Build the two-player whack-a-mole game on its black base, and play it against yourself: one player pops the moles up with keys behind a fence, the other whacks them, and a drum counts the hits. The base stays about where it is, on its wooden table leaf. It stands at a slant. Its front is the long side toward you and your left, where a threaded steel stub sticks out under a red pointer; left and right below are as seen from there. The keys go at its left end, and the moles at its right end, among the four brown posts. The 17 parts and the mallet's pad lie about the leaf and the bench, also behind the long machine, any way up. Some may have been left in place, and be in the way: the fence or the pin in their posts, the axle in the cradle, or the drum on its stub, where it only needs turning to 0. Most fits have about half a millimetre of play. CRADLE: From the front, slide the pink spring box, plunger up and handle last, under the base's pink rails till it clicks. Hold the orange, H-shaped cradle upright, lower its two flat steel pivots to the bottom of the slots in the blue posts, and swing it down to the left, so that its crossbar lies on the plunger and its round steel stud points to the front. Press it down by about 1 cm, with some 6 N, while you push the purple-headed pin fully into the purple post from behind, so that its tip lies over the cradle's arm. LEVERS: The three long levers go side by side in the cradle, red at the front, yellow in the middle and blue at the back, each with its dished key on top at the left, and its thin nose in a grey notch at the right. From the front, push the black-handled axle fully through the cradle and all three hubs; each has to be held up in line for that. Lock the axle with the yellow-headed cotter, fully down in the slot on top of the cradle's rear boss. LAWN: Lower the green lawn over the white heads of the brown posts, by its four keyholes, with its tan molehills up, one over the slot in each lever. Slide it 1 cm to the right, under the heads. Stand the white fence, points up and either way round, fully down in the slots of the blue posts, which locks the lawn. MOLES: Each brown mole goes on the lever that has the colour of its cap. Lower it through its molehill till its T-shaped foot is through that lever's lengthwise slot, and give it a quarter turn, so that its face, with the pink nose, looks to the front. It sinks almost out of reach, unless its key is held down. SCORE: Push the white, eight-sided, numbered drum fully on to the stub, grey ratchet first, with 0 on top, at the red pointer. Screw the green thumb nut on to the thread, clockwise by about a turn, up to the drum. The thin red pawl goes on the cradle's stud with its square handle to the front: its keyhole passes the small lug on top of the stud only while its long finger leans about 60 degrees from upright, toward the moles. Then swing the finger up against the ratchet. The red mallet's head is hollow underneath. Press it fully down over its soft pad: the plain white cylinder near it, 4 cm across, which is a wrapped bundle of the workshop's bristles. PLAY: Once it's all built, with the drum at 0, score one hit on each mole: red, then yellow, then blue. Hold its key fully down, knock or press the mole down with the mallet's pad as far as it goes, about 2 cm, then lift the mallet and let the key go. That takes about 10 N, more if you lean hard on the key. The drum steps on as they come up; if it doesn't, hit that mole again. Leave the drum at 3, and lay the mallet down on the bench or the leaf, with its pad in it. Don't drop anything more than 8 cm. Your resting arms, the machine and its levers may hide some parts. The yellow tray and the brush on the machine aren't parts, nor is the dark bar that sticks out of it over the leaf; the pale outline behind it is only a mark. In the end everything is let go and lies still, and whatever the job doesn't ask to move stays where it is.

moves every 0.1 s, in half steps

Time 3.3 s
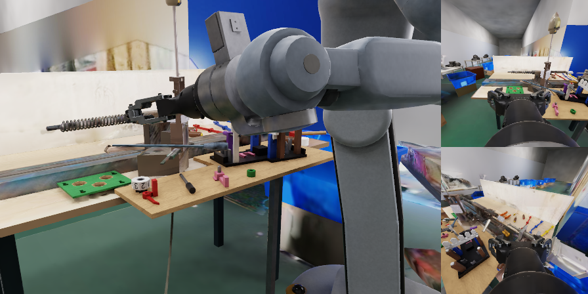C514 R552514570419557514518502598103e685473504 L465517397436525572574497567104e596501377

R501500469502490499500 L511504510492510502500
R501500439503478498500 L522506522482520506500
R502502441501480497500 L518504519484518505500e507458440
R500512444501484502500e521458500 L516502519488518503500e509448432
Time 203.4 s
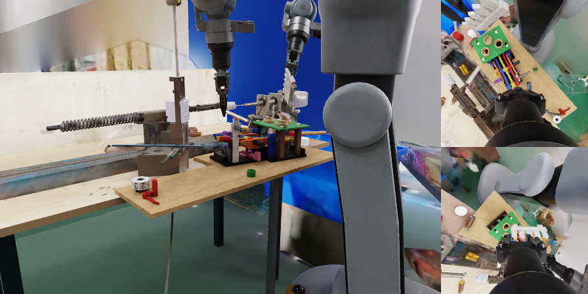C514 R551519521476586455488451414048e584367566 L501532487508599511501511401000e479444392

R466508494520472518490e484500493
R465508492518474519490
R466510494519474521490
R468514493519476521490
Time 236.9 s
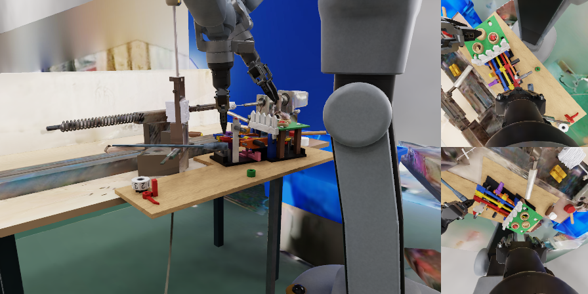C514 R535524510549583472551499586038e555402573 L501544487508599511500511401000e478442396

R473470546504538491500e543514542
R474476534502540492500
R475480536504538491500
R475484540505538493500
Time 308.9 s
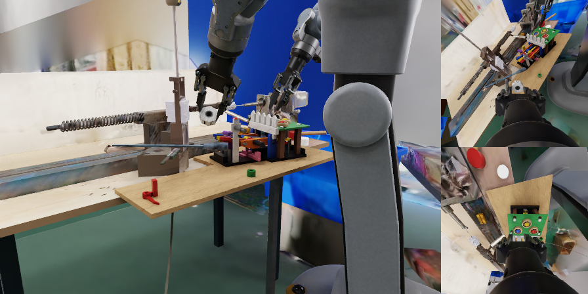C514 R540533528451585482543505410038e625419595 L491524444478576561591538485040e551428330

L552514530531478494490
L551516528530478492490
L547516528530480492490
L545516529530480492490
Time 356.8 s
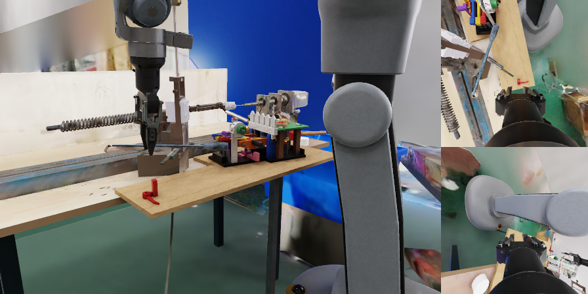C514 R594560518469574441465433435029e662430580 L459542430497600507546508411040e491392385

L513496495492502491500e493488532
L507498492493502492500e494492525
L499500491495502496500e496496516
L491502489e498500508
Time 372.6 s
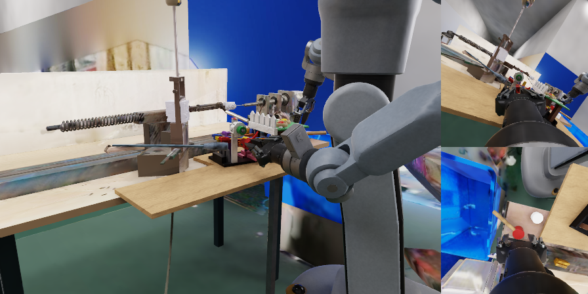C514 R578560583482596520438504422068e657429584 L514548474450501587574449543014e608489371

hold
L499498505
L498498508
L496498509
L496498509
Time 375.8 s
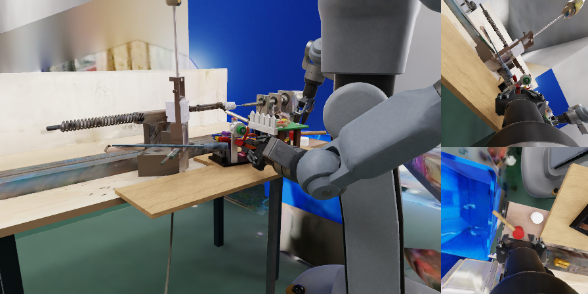C514 R578560583482596520438504422068e657429584 L510551478450502587543414527014e605493373

L496502500519500468490e506506515
L496504500519498468490
L496504500519500468490
L496504500518500467490
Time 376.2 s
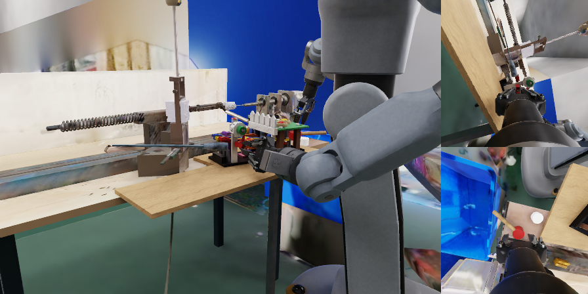C514 R578560583482596520438504422068e657429584 L510552478451503587520403515014e606494375

L496504500518500467490
L497504502519500468490
L497502502511500482490
L497498502
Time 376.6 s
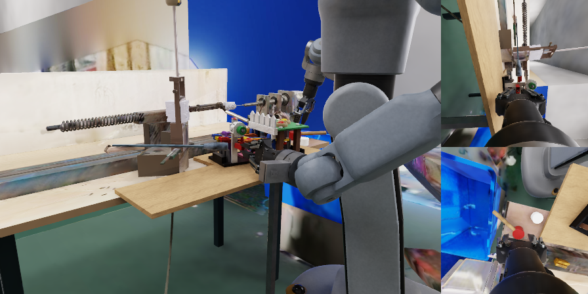C514 R578560583482596520438504422068e657429584 L510554478451503587503400505014e606494376

L497498502
L497498502
L496496500
L496496500
L497498502
L497498502
L497496502
L497496502
L497498502
L497498502
L497496502
L497496502501498502515
L497498502501498502515
L498498501500500500513
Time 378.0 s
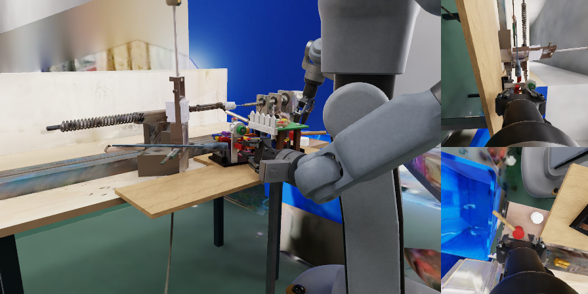C514 R578560583482596520438504422068e656429584 L510553478451503587503400505025e606495376

hold
hold
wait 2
R492522502
R489540504
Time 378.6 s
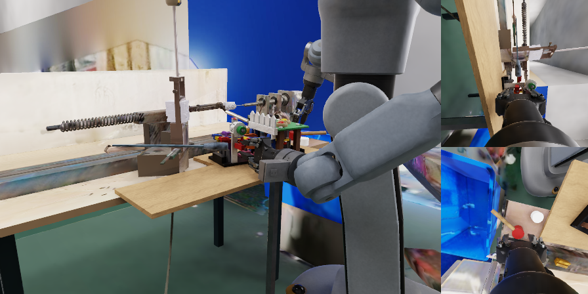C514 R576562583481596520437504422068e653429586 L510553478451503587503400505027e606494376

R493544504
R501530502 L505500488
R501518502 L508500479e498488480
R502514499 L510502478e498488480
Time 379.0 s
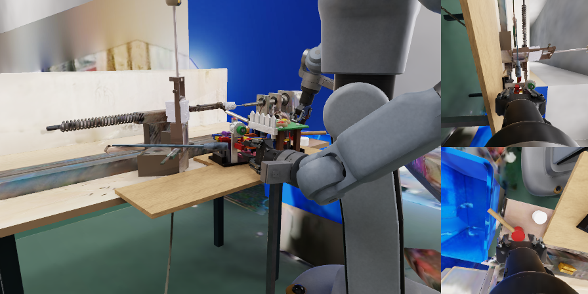C514 R575567584481596520438504422068e645429590 L511553475451503587503400505027e606493374

R502508499 L508500490
R502506499 L508500493
R502508499 L507500492
R502508499 L506500487
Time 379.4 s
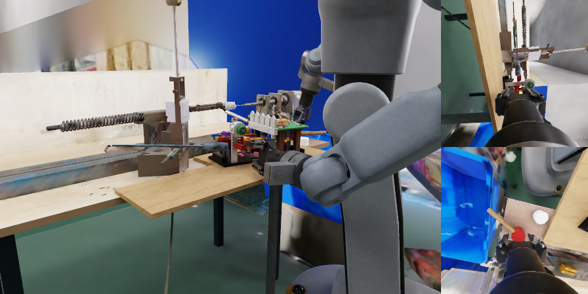C514 R575569584481596520438505422068e643429591 L512553474451503587503400505027e606492373

R502508499 L506500487
R499508498 L505502485
R501506497 L504500491
R503504498499498498460 L500500493
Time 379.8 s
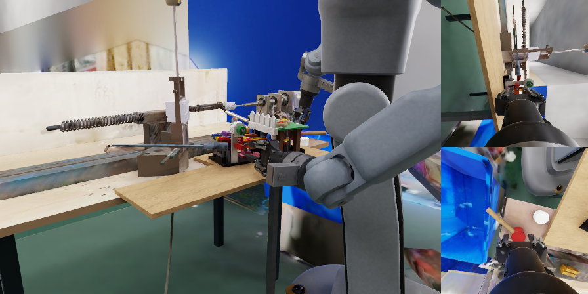C514 R575570584482596520438505422063e642429591 L513553472451503587503400505027e607491372

R503502498499498498460
R502502499500500500460
R501502497498500501460
R501502497498500501460
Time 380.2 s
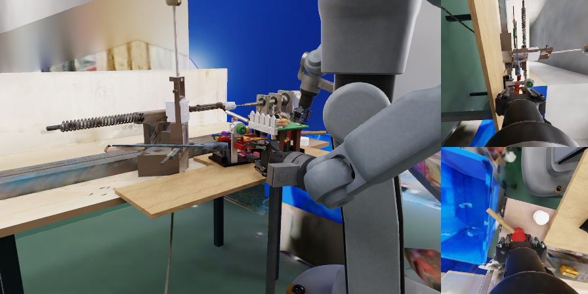C514 R575570584482596520438504422048e642429591 L513553471451503587503400505027e607491371

R502500499500500500460
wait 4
R502478499
R502456499
R488448488499488503490
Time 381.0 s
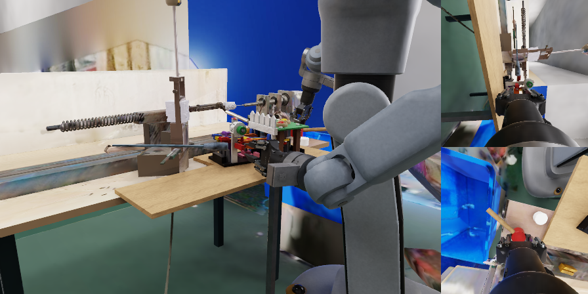C514 R576565584482597519439505421048e648429588 L513553471451503587503400505027e607491371

R480450474499474505490
R478464462497470506490
R478474458497468506490
R478484455498466504490
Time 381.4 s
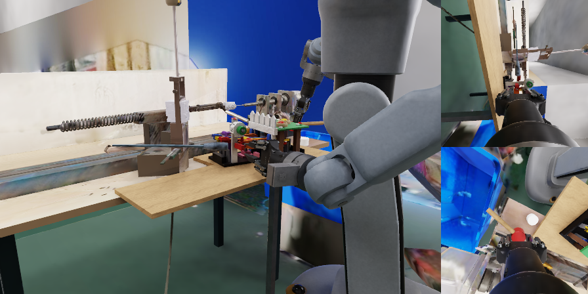C514 R572559578476596514459502409048e655429585 L513553471451503587503400505027e607491371

R481490456499468503490
R483494455500468500490
R485498455500468500490
R490498471500480500490
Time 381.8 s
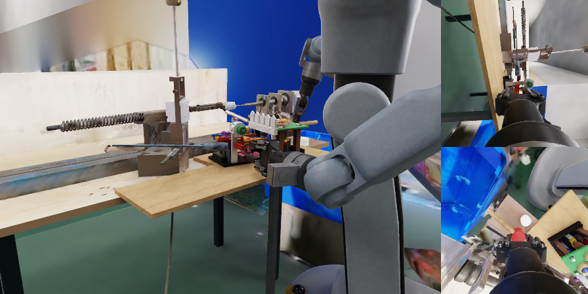C514 R569558571473596509479503402048e653429586 L513553471451503587503400505027e607491371

R495502475499482498490
R496502473501480497490
R496502473502482499490
R498502476500486500490
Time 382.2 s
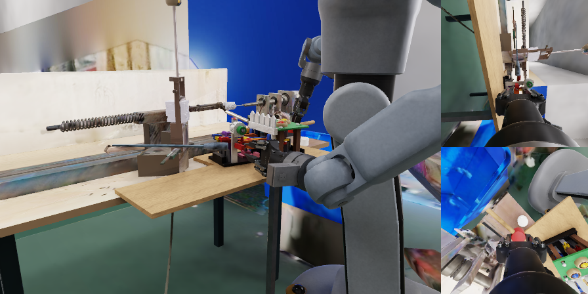C514 R567558568473596507490504401048e650429588 L513553471451503587503400505027e607491371

R500504479499490498490
R499504482499490498490
R502504483501490497490
R502504483501490497490
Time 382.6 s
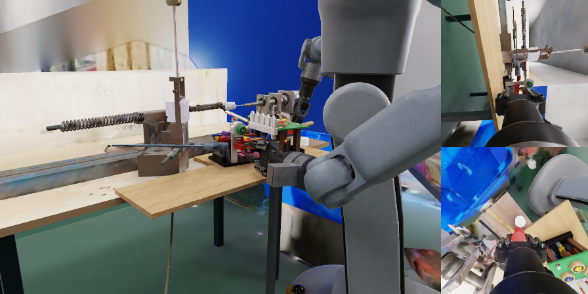C514 R567559564473596505498504400048e647429589 L513553471451503587503400505027e607491371

R500504484502490499490
R501502490
R500500493
R501500497
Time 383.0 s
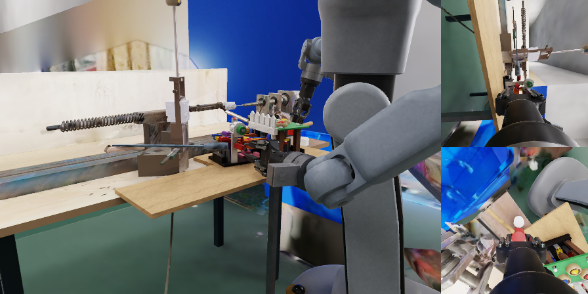C514 R567559563473596505501505400048e646429590 L513553471451503587503400505027e607491371

hold
R517502497499500498490
R535504496
R546506496498502497490
R547504493
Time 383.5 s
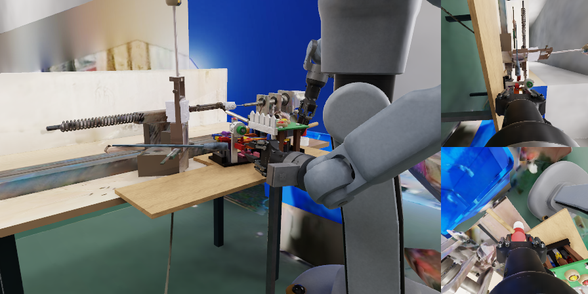C514 R573560563474597505501505400048e652429587 L513553471451503587503400505027e607491371

R527502496
R512504493
R500506496
R499508498
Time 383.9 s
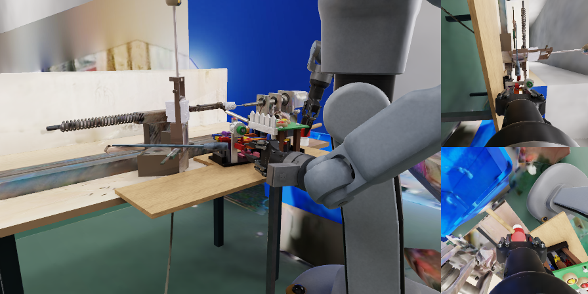C514 R575561562475597504501504400048e654429585 L513553471451503587503400505027e607491371

R501510502
R501510502
R503510501
R500508500
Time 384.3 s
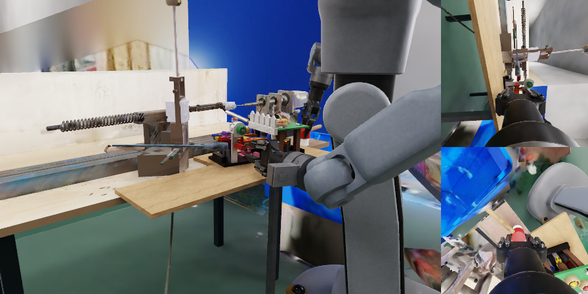C514 R575563562475597504501504400048e652429586 L513553471451503587503400505027e607491371

R501506502
R501504502
R499502503
R497502499
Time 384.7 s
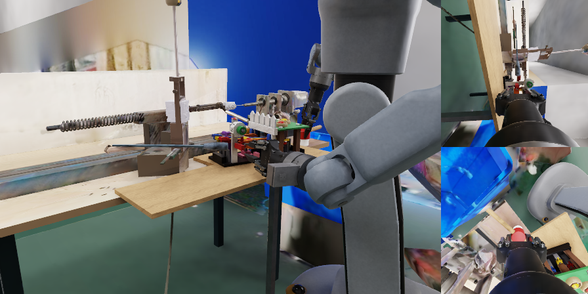C514 R576563563475597504501505400048e651429587 L513553471451503587503400505027e607491371

R498502497
R501502497
R505502497
R504502500
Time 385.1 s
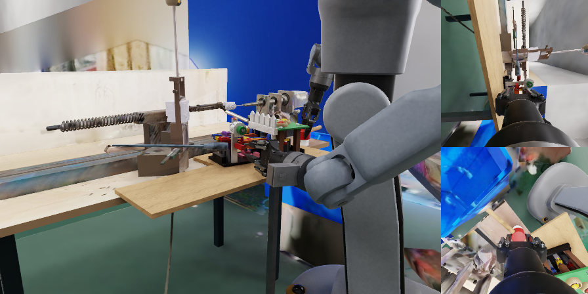C514 R575563562475597504501505400048e651429587 L513553471451503587503400505027e607491371

R504502502
R502502503
R498502504
R497502499
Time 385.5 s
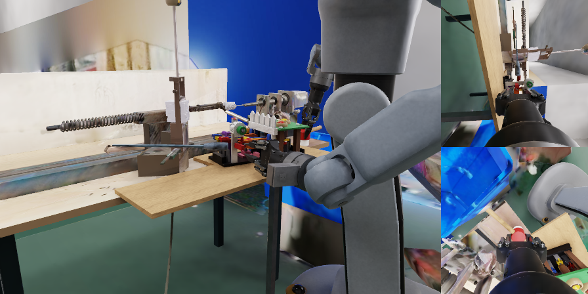C514 R576564563475597504501504400048e651429587 L513553471451503587503400505027e607491371

R497502495
R500502496
R504502495
R504500500
